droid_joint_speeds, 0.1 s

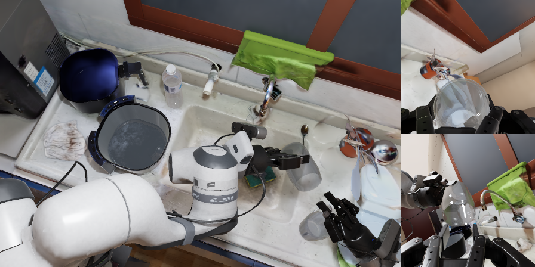R joints -41 15 -12 -152 72 70 -145, 360 -330 265, 50 84 21, 84 -39 -38, 40. L joints 40 -9 -88 -129 -147 153 87, 433 -216 341, 47 -83 -30, -35 -48 80, 70. Camera 87 -59 1193, 35 12 -93, 32 -95 0

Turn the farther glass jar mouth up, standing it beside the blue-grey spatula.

[0.04, -0.04, -0.05, 0.00, -0.01, 0.01, 0.04, 0.54, -0.33, -0.15, 0.34, -0.08, 0.14, -0.12, -0.42, 0.66]
